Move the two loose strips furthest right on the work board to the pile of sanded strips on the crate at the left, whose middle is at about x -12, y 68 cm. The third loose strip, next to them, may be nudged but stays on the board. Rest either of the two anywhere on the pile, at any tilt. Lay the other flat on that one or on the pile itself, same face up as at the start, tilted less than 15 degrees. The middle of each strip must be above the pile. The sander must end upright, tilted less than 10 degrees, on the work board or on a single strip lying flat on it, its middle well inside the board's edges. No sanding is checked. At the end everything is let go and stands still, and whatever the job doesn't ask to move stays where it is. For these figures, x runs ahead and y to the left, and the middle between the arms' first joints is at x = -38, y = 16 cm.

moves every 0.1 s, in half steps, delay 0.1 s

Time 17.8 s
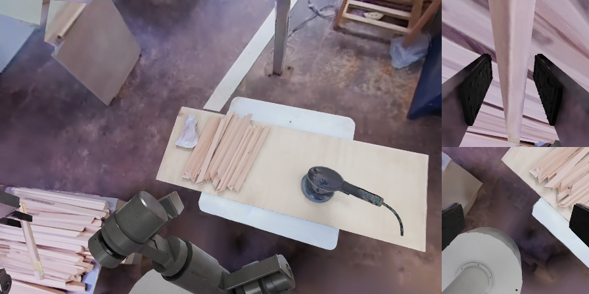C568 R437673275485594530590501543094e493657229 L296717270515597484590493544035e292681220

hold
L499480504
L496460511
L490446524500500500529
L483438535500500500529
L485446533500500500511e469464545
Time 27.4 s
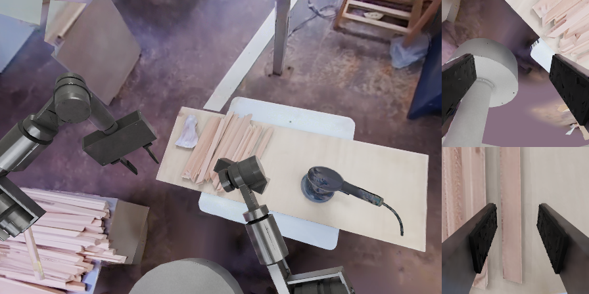C568 R498736314516594531588501453034e525670223 L421684308513595473590500544064e355626279

R500514510
R499512504
R498518502
R498520500
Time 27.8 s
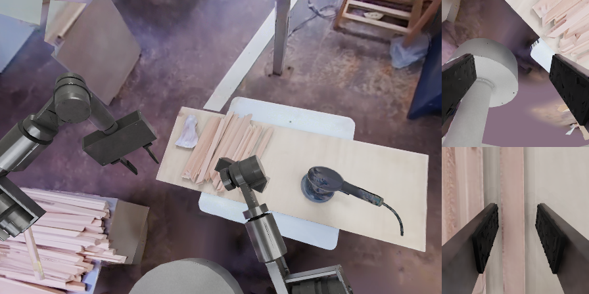C568 R498740316516594531588501453032e524670223 L421684308513595473590500544064e355626279

R498520500
R498512500500500500468
R500504500500500500468
R500500500500500500480
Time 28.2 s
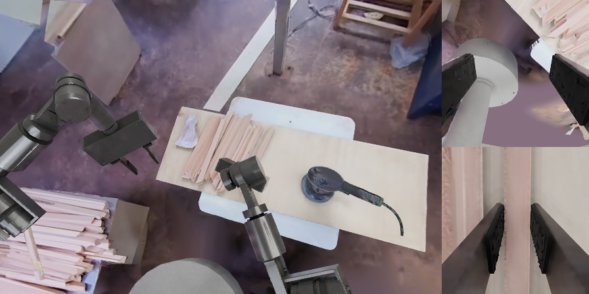C568 R498742316515594531589501454021e523670223 L421684308513595473590500544064e355626279

R500500500500500500480
R500500500500500500480
R493470495500498500490
R487440492
R462436478500484500490
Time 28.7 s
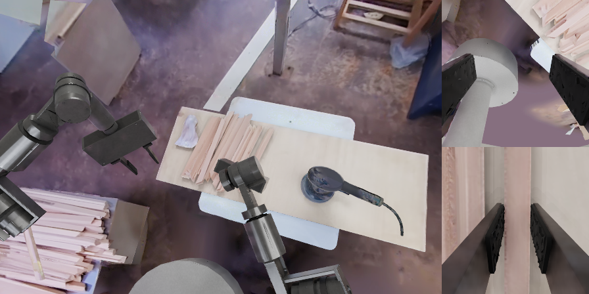C568 R497739315516594531589500454021e524670223 L421684308513595473590500544064e355626279

R437440461500470500490
R430446454498468500490
R426446455500468500490
R424446455500468500490
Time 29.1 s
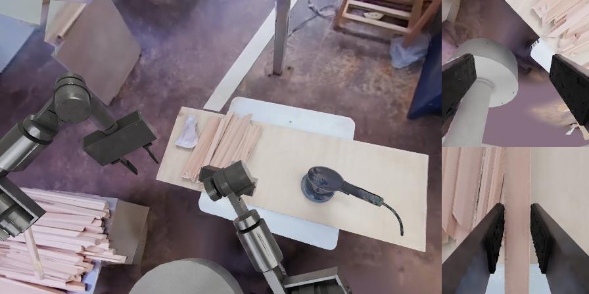C568 R484725308509594534596501473021e523671222 L421684308513595473590500544064e355626279

R424448453500468500490
R424446455500468500490
R424446455500468500490
R422448453500468500490
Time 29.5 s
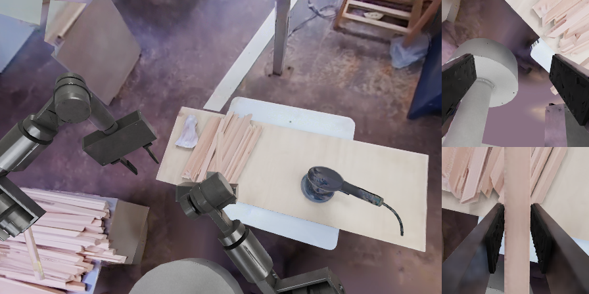C568 R468714297501594534600500497021e520671222 L421684308513595473590500544064e355626279

R422446455500468500490
R422446455500468500490
R424446453500468500490e457486511
R424446453500468500490
